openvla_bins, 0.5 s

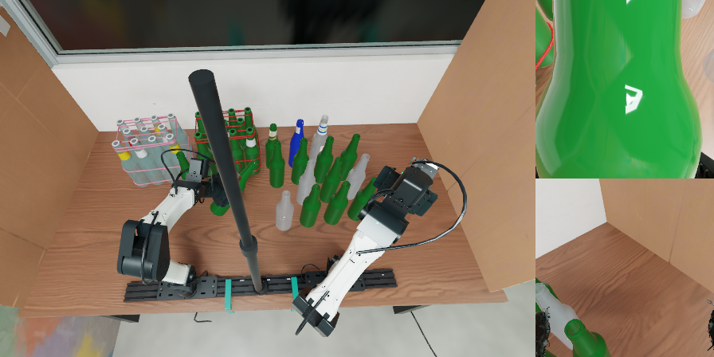R 377 7 712, 61 -38 69, 75 55 -37, 91. L -129 44 1003, 60 7 79, 53 72 -46, 65. Camera 1008, -1 -55 -84

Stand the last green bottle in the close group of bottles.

128 128 128 128 128 128 251 179 107 118 152 189 121 67
